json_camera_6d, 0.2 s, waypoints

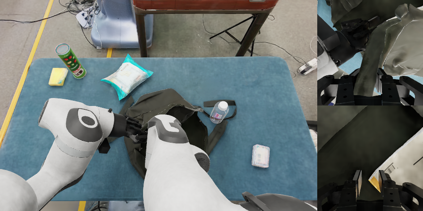R 41 179 832, -21 5 98, -52 -85 -6, 26. L -44 93 679, 73 24 64, -45 -55 71, 12. Camera 867, -1 -40 -92
{"right": {"position": [0.041, 0.179, 0.832], "rotation": [-0.830, 0.518, -0.209, -0.516, -0.854, -0.065], "gripper": 0.026}, "left": {"position": [-0.044, 0.093, 0.679], "rotation": [-0.517, 0.804, 0.293, -0.446, -0.546, 0.709], "gripper": 0.012}}

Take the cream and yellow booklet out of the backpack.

{"right": {"position": [0.041, 0.179, 0.832], "rotation": [-0.830, 0.518, -0.209, -0.516, -0.854, -0.065], "gripper": 0.026}, "left": {"position": [-0.043, 0.094, 0.677], "rotation": [-0.518, 0.802, 0.297, -0.448, -0.551, 0.705], "gripper": 0.000}}
